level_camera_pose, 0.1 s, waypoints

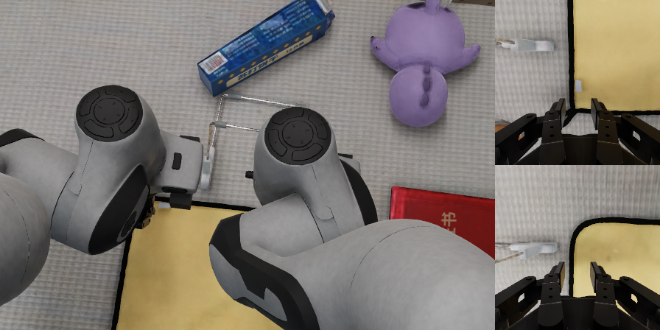R 50 1048 254, 0 100 -1, -12 -1 -99, 32. L -144 1050 279, 0 100 -1, -13 -1 -99, 32. Camera 1103, 0 96 30, 100 0 0
R513762314500600499488499401032 L464763320500600499487499401032

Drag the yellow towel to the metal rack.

hold
